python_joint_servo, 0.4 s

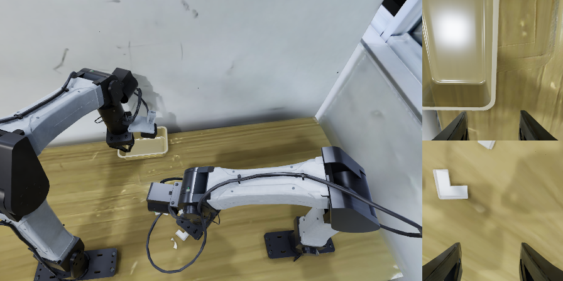R joints 77 99 72 -66 2 31, 70 -23 88, 2 -6 -100, 72 -69 5, 48. L joints -22 104 86 -72 0 63, 313 185 124, 0 -1 -100, -100 -10 0, 41. Camera -79 3 729, 54 -11 -84, -10 -99 6
right.servo_j([1.349, 1.731, 1.263, -1.154, 0.030, 0.539])
right.gripper.move(0.048)
left.servo_j([-0.377, 1.817, 1.509, -1.259, 0.004, 1.098])
left.gripper.move(0.041)

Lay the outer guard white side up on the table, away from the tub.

right.servo_j([1.412, 1.874, 1.270, -0.993, -0.002, 0.579])
right.gripper.move(0.047)
left.servo_j([-0.389, 1.843, 1.413, -1.161, -0.003, 1.136])
left.gripper.move(0.040)
